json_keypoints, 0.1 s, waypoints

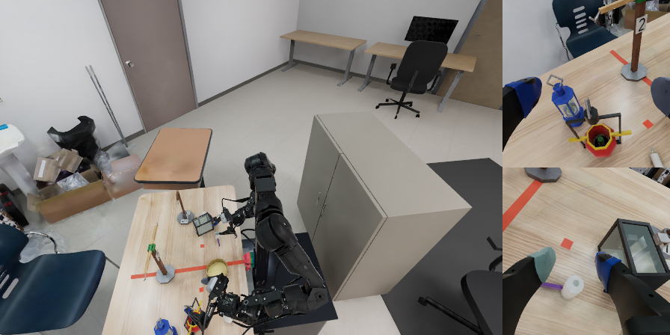R 213 -128 109, 90 14 -41, 28 -91 29, 40. L 273 231 269, 89 -41 -19, -44 -87 -19, 100. Camera 123 560 1116, -10 -74 -66, -99 13 0
{"right": {"points": [105.6, -145.0, 158.6, 205.0, -100.2, 100.3, 221.9, -155.3, 117.7]}, "left": {"points": [165.6, 280.6, 292.2, 246.1, 178.9, 257.9, 299.2, 283.6, 280.9]}}

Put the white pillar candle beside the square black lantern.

{"right": {"points": [71.6, -177.5, 121.3, 163.9, -122.4, 58.4, 179.4, -186.8, 59.6]}, "left": {"points": [165.9, 278.7, 292.7, 245.9, 176.7, 258.5, 299.4, 281.3, 281.2]}}
